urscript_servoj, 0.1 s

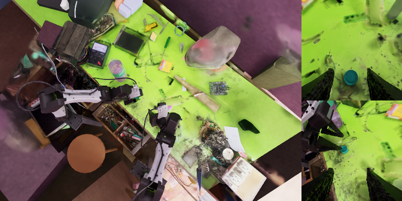R joints 14 84 48 -13 -40 -15, 323 -118 431, 33 74 -58, 75 -58 -31, 52. L joints -40 103 58 -5 0 0, 345 18 360, 49 -42 -77, -65 -76 0, 52. Camera 198 -189 1506, 15 11 -98, 58 -82 0
servoj([0.2388, 1.4665, 0.8392, -0.2304, -0.7022, -0.2534]) # right
rq_move(113) # right
servoj([-0.7015, 1.7975, 1.0153, -0.0849, -0.0014, 0.0040]) # left
rq_move(114) # left

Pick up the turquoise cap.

servoj([0.2153, 1.4676, 0.7485, 0.1443, -0.9428, -0.3173]) # right
rq_move(115) # right
servoj([-0.6881, 1.7949, 1.0381, -0.2183, 0.0282, 0.0406]) # left
